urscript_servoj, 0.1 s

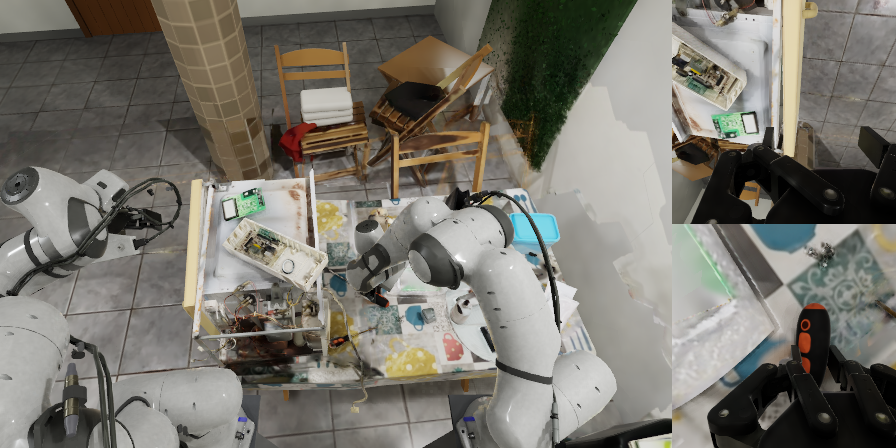R joints 28 53 2 -110 -3 149 -24, 434 -89 30, -22 -13 -97, -82 56 11, 35. L joints 7 -39 22 -151 0 131 15, 387 514 525, 35 -9 -93, -14 98 -15, 89. Camera -137 34 1319, 56 1 -83, 0 -100 -1
servoj([0.4967, 0.9303, 0.0371, -1.9246, -0.0610, 2.5994, -0.4222]) # right
rq_move(156) # right
servoj([0.1163, -0.6868, 0.3756, -2.6394, -0.0024, 2.2830, 0.2537]) # left
rq_move(1) # left

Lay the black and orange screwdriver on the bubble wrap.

servoj([0.4705, 0.8585, 0.0337, -1.9509, -0.0596, 2.5723, -0.4439]) # right
rq_move(254) # right
servoj([0.1175, -0.6887, 0.3745, -2.6418, -0.0015, 2.2865, 0.2526]) # left
rq_move(0) # left
